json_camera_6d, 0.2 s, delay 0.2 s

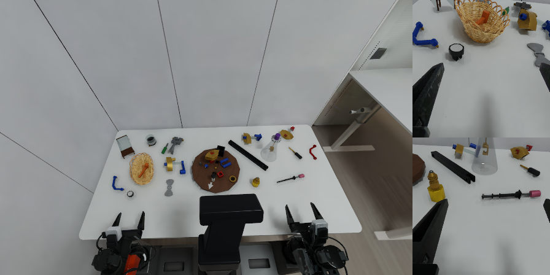R 365 271 691, -5 -78 63, 100 -8 -2, 92. L -303 313 715, -2 -69 72, 99 -10 -7, 92. Camera 831, -2 -62 -79
{"right": {"position": [0.365, 0.271, 0.691], "rotation": [-0.067, -0.625, -0.778, 0.996, -0.082, -0.021], "gripper": 0.092}, "left": {"position": [-0.303, 0.313, 0.715], "rotation": [-0.121, -0.718, -0.685, 0.993, -0.098, -0.071], "gripper": 0.092}}

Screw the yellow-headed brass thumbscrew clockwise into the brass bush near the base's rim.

{"right": {"position": [0.365, 0.271, 0.691], "rotation": [-0.067, -0.625, -0.778, 0.996, -0.082, -0.021], "gripper": 0.092}, "left": {"position": [-0.303, 0.252, 0.723], "rotation": [-0.117, -0.764, -0.635, 0.993, -0.094, -0.070], "gripper": 0.092}}
